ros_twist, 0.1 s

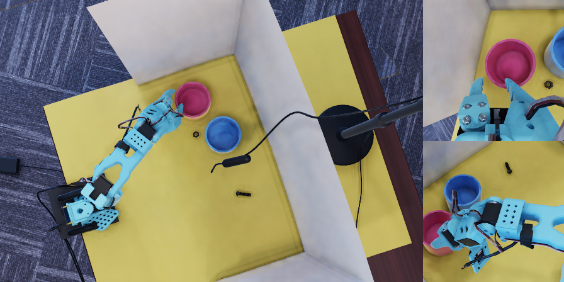R 225 169 86, 46 36 -81, 24 -93 -27, 29. Camera 247 -32 1494, 2 6 -100, 95 -30 0

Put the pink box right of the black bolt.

twist: {linear: {x: 0.020, y: 0.029, z: -0.001}, angular: {x: -0.26, y: -0.23, z: 0.53}}
gripper: {position: 0.027}
